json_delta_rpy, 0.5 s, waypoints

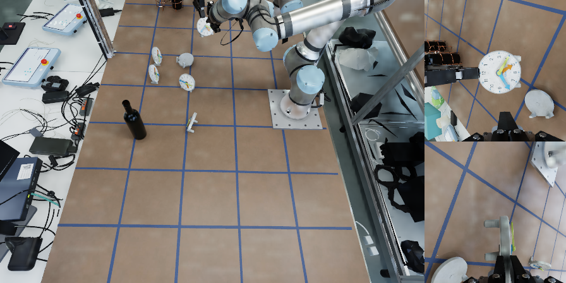R 489 -36 233, -30 64 -71, -30 64 71, 10. L 454 114 307, 30 -64 -71, -31 64 -70, 0. Camera 449 1126 1008, -3 -48 -88, -100 -2 4

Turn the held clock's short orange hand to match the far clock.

{"right": {"position": {"x": 0.1, "y": -0.1, "z": -0.1}, "grip": 0.00}, "left": {"position": {"x": 33.1, "y": -71.0, "z": -78.6}, "rotation": {"roll": -0.1, "pitch": -0.1, "yaw": 0.0}}}
